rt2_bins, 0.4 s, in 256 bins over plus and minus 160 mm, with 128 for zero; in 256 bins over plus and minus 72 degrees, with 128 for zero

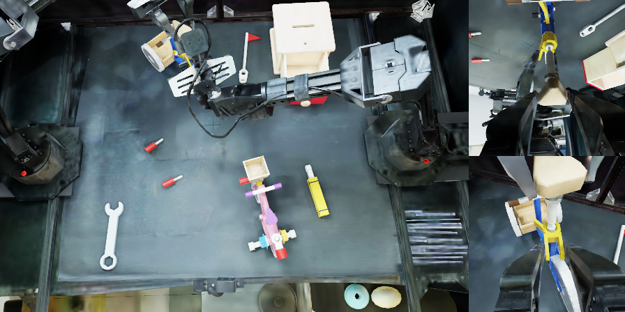R 203 65 142, 80 32 -51, 37 -93 -1, 21. L 225 75 222, -39 -32 -86, 64 -76 -1, 33. Camera -290 -27 914, 30 0 -95, -3 -100 -1

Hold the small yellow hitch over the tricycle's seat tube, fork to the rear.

0 128 128 128 128 128 128 255 128 128 120 128 128 128 255
